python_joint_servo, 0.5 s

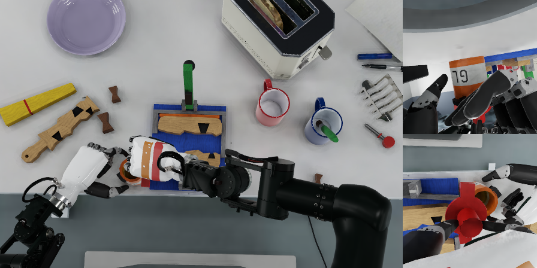R joints 72 -9 -6 81 -126 1 -2, 355 87 119, -1 23 -97, 0 97 23, 26, tips -50 107 195, -57 155 213, -54 106 159, -75 108 152, -95 111 146. L joints -4 17 -54 -64 116 17 -24, 354 144 30, 2 -93 -37, 99 -4 17, 64, tips 33 96 188, 36 189 197, 42 129 142, 58 138 132, 77 145 123. Camera 166 -37 1260, 22 1 -97, 3 -100 0
right.servo_j([1.260, -0.152, -0.111, 1.417, -2.197, 0.016, -0.031])
right.gripper.move(0.026)
right.move_thumb(-0.050, 0.107, 0.195)
right.move_index(-0.057, 0.155, 0.213)
right.move_middle(-0.054, 0.106, 0.159)
right.move_ring(-0.075, 0.108, 0.152)
right.move_little(-0.095, 0.111, 0.146)
left.servo_j([-0.071, 0.305, -0.945, -1.119, 2.027, 0.305, -0.425])
left.gripper.move(0.064)
left.move_thumb(0.033, 0.096, 0.188)
left.move_index(0.036, 0.189, 0.197)
left.move_middle(0.042, 0.129, 0.142)
left.move_ring(0.058, 0.138, 0.132)
left.move_little(0.077, 0.145, 0.123)

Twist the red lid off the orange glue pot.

right.servo_j([1.197, -0.377, -0.122, 1.698, -2.193, 0.089, -0.243])
right.gripper.move(0.000)
left.servo_j([-0.046, 0.381, -0.978, -1.179, 1.984, 0.268, -0.446])
left.gripper.move(0.070)
